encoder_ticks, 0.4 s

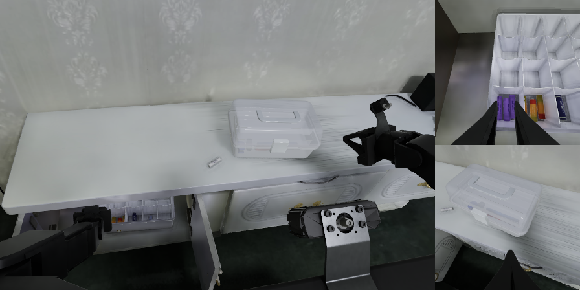R joints -86 81 93 -134 -87 -33 30, 506 -286 517, 77 27 -58, 34 -94 1, 0. L joints 44 -43 -93 62 91 19 8, 624 362 118, 76 0 -65, -2 -100 -2, 20. Torso joints 274. Base. Camera 80 194 1022, 64 -22 -73, -20 -97 12
1074,2974,3105,520,1056,1669,2386,0,2550,1556,987,2758,3081,2267,2135,20,274,0,0,2048

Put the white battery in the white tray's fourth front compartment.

1074,2974,3105,520,1056,1669,2386,0,2409,1456,1041,2968,3045,2383,2259,19,274,0,0,2048
